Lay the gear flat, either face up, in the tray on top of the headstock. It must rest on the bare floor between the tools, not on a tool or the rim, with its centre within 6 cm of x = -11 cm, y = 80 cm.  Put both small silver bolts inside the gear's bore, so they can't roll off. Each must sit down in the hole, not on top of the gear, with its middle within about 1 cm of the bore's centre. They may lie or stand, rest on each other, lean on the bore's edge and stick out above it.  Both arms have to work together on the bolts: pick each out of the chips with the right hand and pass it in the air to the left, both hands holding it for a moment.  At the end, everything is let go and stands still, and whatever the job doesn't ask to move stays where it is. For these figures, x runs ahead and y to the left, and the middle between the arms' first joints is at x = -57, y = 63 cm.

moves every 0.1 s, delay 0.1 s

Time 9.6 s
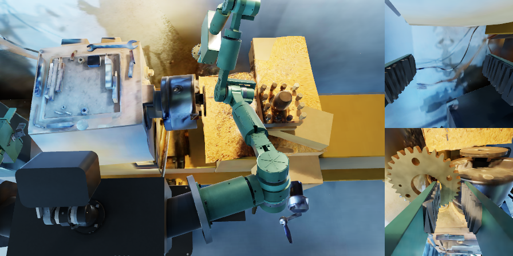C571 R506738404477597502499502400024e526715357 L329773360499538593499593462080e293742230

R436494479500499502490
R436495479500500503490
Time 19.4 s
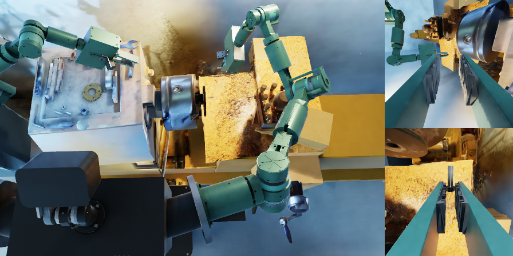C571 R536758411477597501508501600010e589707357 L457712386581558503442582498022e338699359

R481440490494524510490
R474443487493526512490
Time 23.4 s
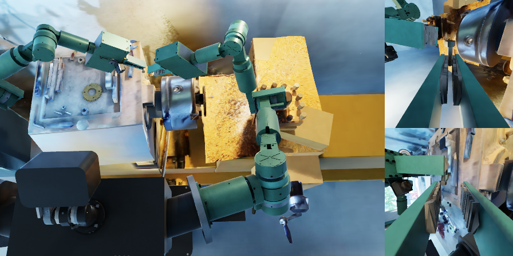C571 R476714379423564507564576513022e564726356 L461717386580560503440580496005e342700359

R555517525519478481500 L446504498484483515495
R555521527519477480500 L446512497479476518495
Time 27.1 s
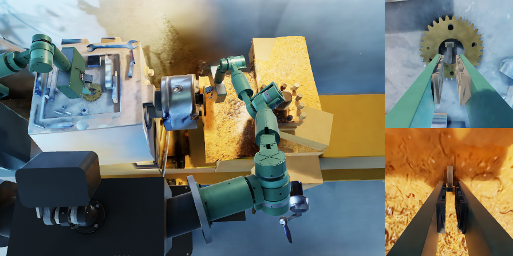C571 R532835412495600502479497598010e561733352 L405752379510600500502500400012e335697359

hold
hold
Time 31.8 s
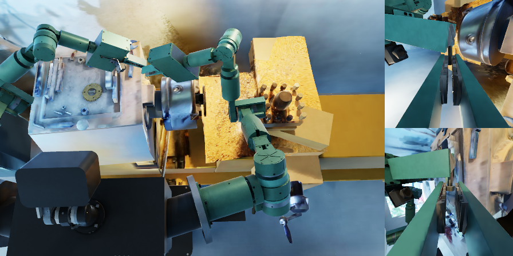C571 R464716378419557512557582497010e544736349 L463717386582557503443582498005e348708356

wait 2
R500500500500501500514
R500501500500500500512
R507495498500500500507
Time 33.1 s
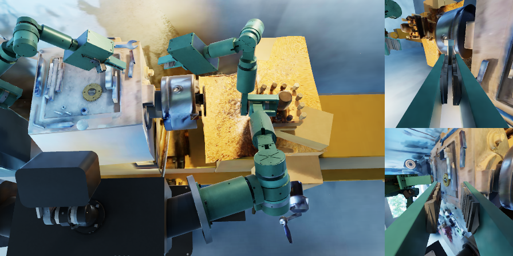C571 R479711383419557513557582496022e553732354 L440721384561579504421561499005e341699359

L453523498503499527495
L453523499503498526495
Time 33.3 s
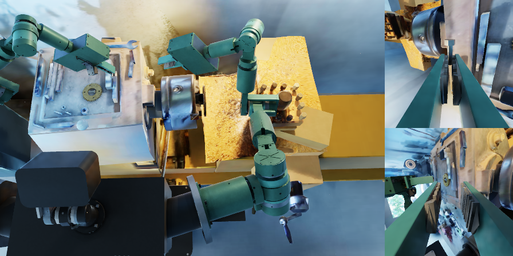C571 R479711383419557513557582496022e553732354 L429726384543590506410543499005e342695360

L453523498502498526495
L458528498502499522495
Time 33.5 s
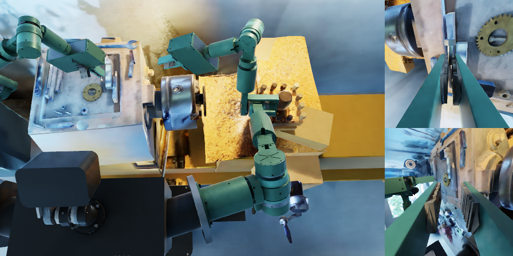C571 R479711383419557513557582496022e553732354 L418731383524597507403524497005e343692360

L462532499502499519495
L475525500501499512495
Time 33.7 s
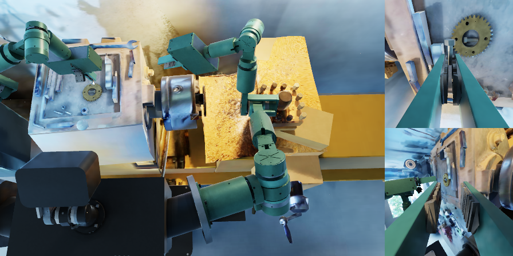C571 R479711383419557513557582496022e553732354 L410738382510599509401510497005e344693360

L487516500500500505495
L494508500
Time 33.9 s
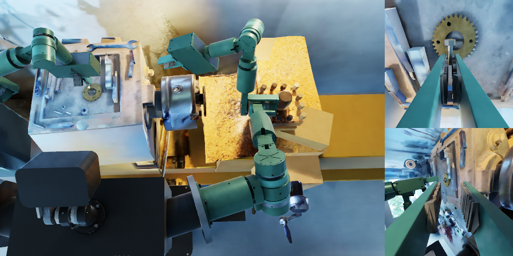C571 R479711383419557513557582496022e553732354 L408742382506599509400506497005e344694359

L498502500
hold
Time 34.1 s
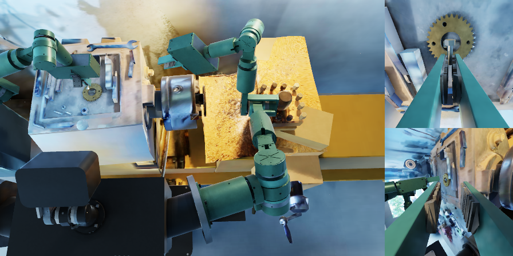C571 R479711383419557513557582496022e553732354 L407742382505600508400505497005e343695359

hold
L500503500
L500507500499500501495
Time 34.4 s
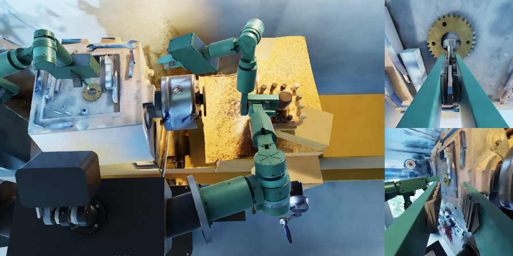C571 R479711383419557513557582496022e553732354 L407743382505600509400505497005e343695359

L500514500
L500518500498500500495
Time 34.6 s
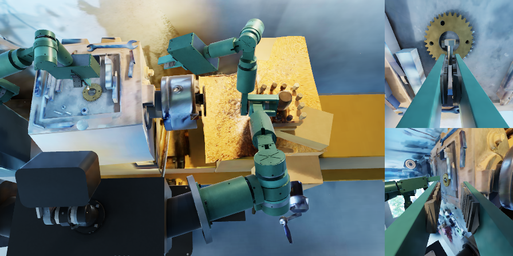C571 R479711383419557513557582496022e553732354 L407745383504600508400504497005e343697359

L500515500
L500510500
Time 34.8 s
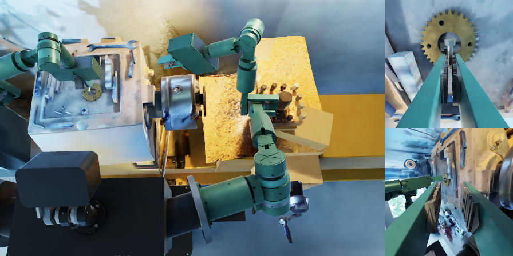C571 R479711383419557513557582496022e553732354 L407749382504600506400505497005e343699359

L500505500500500500514
L500501500500500500507
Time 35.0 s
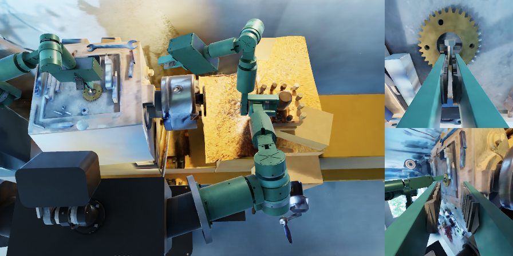C571 R479711383419557513557582496022e553732354 L407750382504600506400505497010e343700359

hold
hold
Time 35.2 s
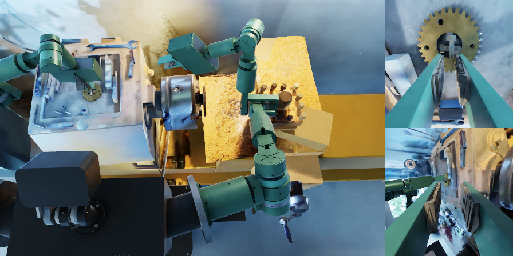C571 R479711383419557513557582496022e553732354 L407750382504600506400505497012e343700359

hold
hold
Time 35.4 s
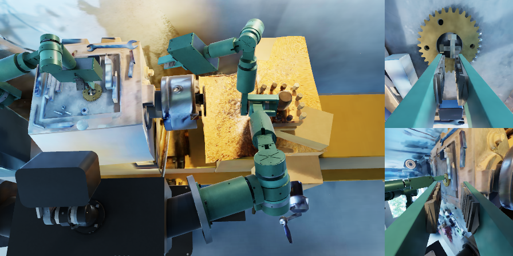C571 R479711383419557513557582496022e553732354 L407750382504600506400505497012e343700359

L500494500
L500487500
L500474500
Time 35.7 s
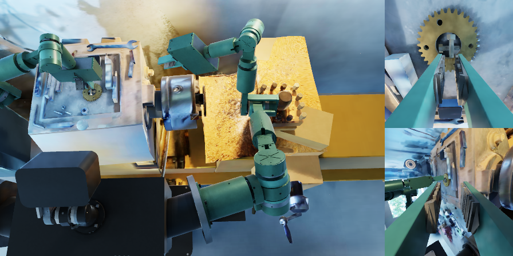C571 R479711383419557513557582496022e553732354 L406748383504600506400504497012e343698359

L500464500
L500471500
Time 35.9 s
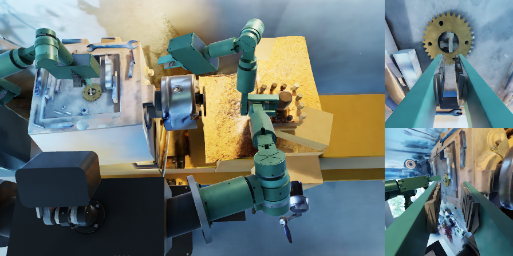C571 R479711383419557513557582496022e553732354 L406740383504600506400504497012e344694359

L500482500
L500491500
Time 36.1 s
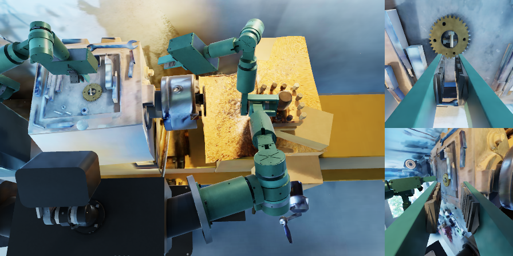C571 R479711383419557513557582496022e553732354 L406736383504600506400504497012e345692360

L501497500
hold
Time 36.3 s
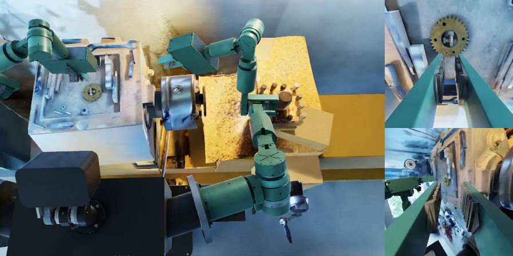C571 R479711383419557513557582496022e553732354 L407735383504600506400504497012e345691360

hold
hold
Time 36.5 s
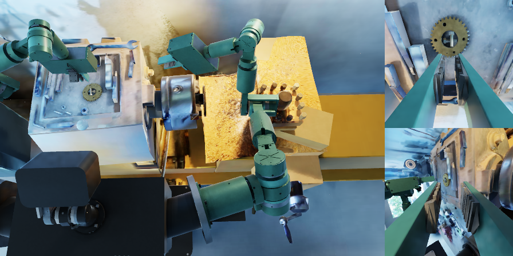C571 R479711383419557513557582496022e553732354 L407735383504600506400504497012e345691360

hold
hold
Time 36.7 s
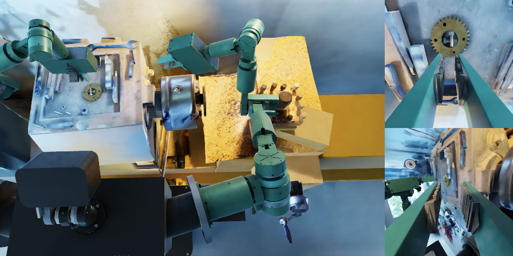C571 R479711383419557513557582496022e553732354 L407735383504600506400504497012e345691360

hold
hold
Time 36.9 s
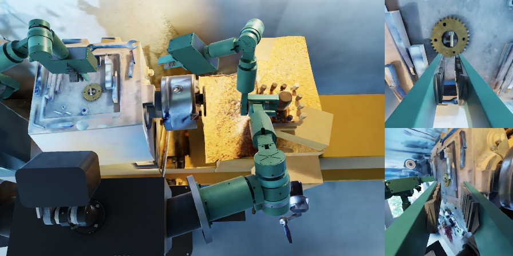C571 R479711383419557513557582496022e553732354 L407735383504600506400504497012e345691360

hold
hold
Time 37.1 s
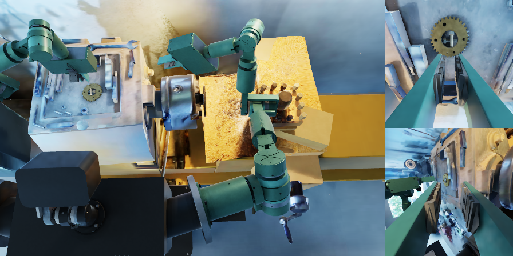C571 R479711383419557513557582496022e553732354 L407735383504600506400504497012e345691360

hold
hold
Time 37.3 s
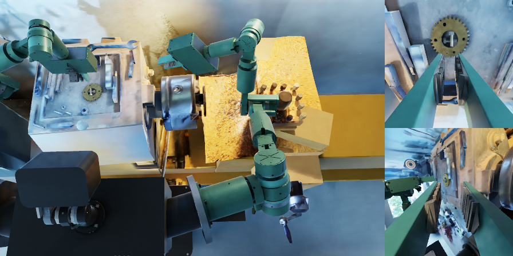C571 R479711383419557513557582496022e553732354 L407735383504600506400504497012e345691360

hold
hold
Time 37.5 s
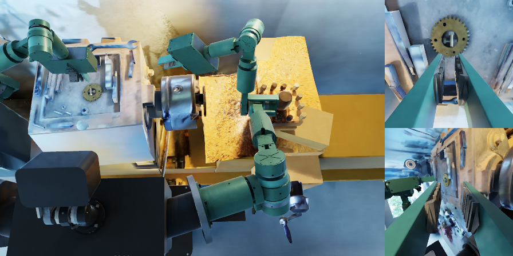C571 R479711383419557513557582496022e553732354 L407735383504600506400504497012e345691360

done
